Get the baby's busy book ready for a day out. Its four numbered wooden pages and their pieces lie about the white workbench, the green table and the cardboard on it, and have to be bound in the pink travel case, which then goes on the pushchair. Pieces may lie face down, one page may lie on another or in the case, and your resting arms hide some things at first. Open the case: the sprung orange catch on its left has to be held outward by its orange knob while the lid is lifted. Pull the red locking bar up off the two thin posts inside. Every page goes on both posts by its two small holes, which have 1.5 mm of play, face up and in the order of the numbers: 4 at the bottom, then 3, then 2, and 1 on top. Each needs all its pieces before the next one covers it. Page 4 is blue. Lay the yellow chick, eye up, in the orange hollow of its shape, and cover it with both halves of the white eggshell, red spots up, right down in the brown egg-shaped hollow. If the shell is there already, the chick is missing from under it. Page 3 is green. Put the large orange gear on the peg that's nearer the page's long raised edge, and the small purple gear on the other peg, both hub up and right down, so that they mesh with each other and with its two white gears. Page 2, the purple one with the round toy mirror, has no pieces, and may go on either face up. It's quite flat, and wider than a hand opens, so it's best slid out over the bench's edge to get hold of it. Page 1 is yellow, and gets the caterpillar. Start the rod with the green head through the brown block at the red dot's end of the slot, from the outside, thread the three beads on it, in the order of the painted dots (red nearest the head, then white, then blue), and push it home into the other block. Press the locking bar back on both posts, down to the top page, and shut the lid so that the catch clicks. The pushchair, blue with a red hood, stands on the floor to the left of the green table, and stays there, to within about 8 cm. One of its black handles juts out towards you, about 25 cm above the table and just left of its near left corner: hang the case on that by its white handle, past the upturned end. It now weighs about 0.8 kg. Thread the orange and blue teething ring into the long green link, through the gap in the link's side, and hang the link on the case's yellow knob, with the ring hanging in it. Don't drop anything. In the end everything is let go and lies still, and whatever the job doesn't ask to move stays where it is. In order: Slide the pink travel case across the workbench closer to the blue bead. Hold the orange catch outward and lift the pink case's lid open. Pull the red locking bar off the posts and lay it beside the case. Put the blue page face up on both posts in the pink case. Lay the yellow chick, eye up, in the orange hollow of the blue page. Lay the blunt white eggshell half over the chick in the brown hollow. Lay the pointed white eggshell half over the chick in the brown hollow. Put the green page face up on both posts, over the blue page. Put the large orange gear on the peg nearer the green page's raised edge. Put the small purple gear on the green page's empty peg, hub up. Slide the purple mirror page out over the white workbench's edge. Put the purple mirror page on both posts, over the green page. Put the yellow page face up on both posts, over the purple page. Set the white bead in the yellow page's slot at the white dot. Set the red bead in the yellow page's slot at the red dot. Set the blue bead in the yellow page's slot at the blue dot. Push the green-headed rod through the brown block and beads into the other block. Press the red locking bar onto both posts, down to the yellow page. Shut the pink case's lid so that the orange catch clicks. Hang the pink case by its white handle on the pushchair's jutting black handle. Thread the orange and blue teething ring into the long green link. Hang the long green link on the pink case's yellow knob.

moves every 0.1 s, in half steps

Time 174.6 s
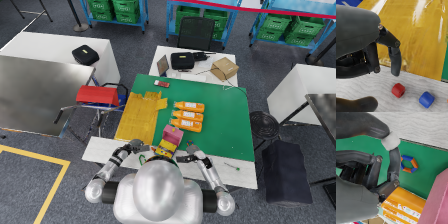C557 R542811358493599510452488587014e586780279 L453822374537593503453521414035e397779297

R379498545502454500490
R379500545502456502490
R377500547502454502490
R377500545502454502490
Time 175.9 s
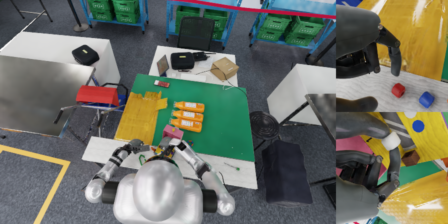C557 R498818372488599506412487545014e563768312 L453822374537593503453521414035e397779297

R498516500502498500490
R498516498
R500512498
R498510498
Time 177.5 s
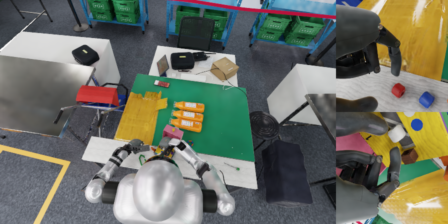C557 R497817372488599507411487544020e564767314 L453822374537593503453521414035e397779297

R500480502
R502494502
hold
hold
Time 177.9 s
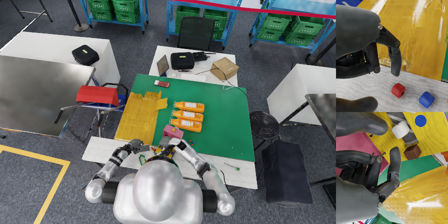C557 R498815372488599507411486544020e565767314 L453822374537593503453521414035e397779297

hold
hold
L507518508
L513536513
L517538511500502500496
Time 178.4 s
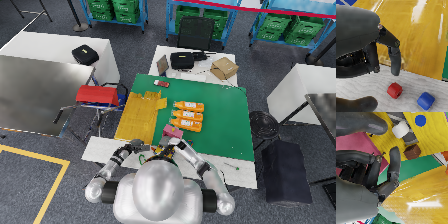C557 R498815372488599507411486544020e565767314 L454827376536593503453521414035e399779299

L515532509
L508526505
L506522500
L506514500498500500491
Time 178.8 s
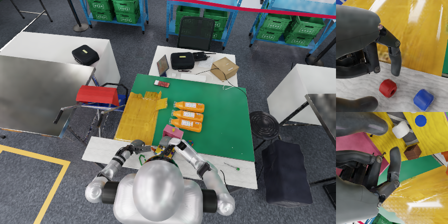C557 R498815372488599507411486544020e565767314 L454832377536593503453521415035e402779301

L506508500498500500491
L504502500500502498489
L504502498500502498492
L502500500500500500482
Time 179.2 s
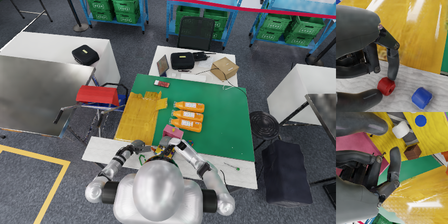C557 R498815372488599507411486544020e565767314 L455833376537593502452521415017e403779302

L502500500500500500484
L502500500500500500485
L502500500500500500485
L502500500500500500485
hold
L502494500
L502486500
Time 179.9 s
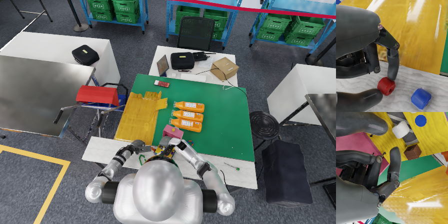C557 R498815372488599507411486544020e565767314 L455832377537593502452521415017e402779302

L500472500
L496464498
L494476500
L496494500
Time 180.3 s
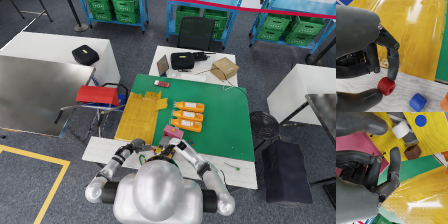C557 R498815372488599507411486544020e565767314 L456827377537593502452521415017e401779301

L496502498
L496500498
L496500498
L496500500
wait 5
R527486492500508502500 L530456494
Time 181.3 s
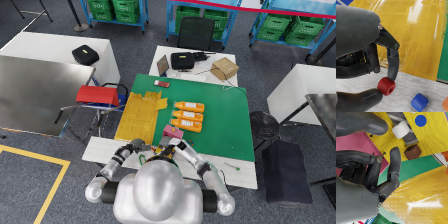C557 R498815372488599507411486544020e565767314 L455827376537593502452521415017e401779301

R555474486498516504500 L559412490
R594494475496526504500 L595404487504498498490
R618512467496534506500 L611422484
R629522460494538506506 L629440479
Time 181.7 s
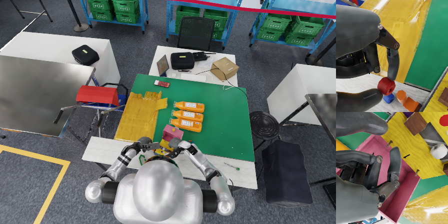C557 R517811367484598509423482562021e581773301 L473810373535594503454520413017e411781300

R629522459494536504506 L631450480502500496490
R625520459494536504505 L631484478
R625520461496536504500 L629512479500500498490e608496490
R625520459496536506500 L595546483e583494488
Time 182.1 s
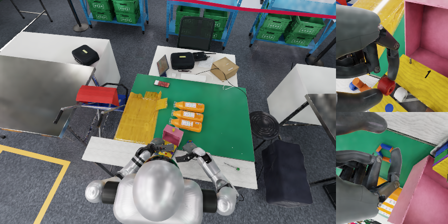C557 R542813361482598511443480580024e595776284 L498810370535593504455521413017e429781301

R625520459494536506500 L569564485498500494490
R625518459494536504505 L529548492
R623518459494536504505 L514510495
R621518459494536504500 L506494502
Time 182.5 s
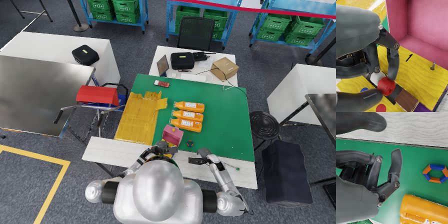C557 R568816354481597514468480593027e604773268 L503818368536593503455520413017e434781300

R621518459496536504500 L506496502
R621516459496536506500 L506496502
R623518459494536506500 L506496500
R623518459494534504506 L504498500
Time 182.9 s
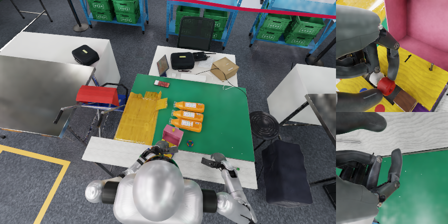C557 R593818347480596517494481598028e609769256 L504817368537593503455521413017e434780300

R621516459494534504506
R621516459494536506505
R621516461496536506500
R621514461496536506500
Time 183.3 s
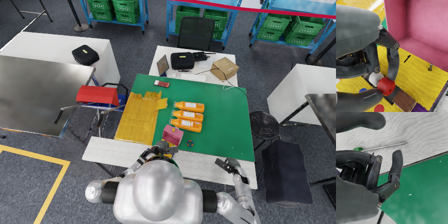C557 R618821339480596520521484597032e612765250 L504817368537593503455521413017e435780300

R620512463496536506500
R620512463496536506505
R620512465496536506505
R573506481498522502500
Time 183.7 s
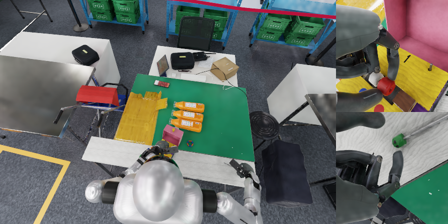C557 R642823332481596523544488589034e613763250 L504817368537593503455521413017e435780300

R522500496
hold
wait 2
L500508500
L500518502502500502490
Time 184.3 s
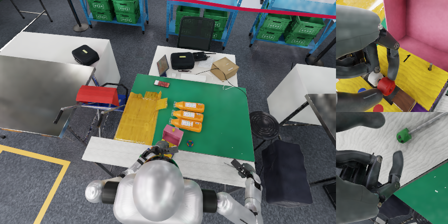C557 R643823332481596523545488588034e613763250 L504818368537593503455521413017e435780300

L500520502
L502516502
L500508502
hold
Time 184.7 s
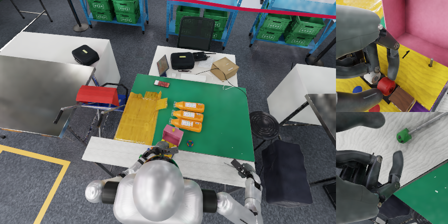C557 R643823332481595523546488588034e613763250 L504821369536593504455521413017e435780301

hold
hold
L500498500500500500514
L500498500500500500511
L500496500500500500508
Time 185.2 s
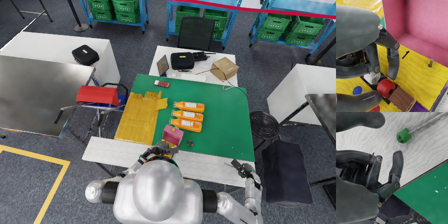C557 R643823332481595523546488588034e613763250 L504821369536593504455521413021e435780301

L500496500
L500476500
L500456500e488502503
L498470500e488502505
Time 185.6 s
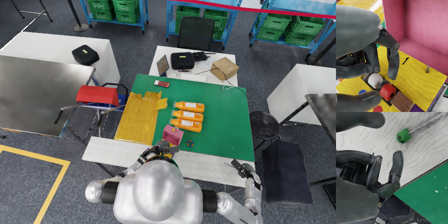C557 R643823332481595523546488588034e613763250 L505815369536593504455521413021e434780301

L496492502
L496502500
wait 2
L478476502500502500506
L458448503500502500506
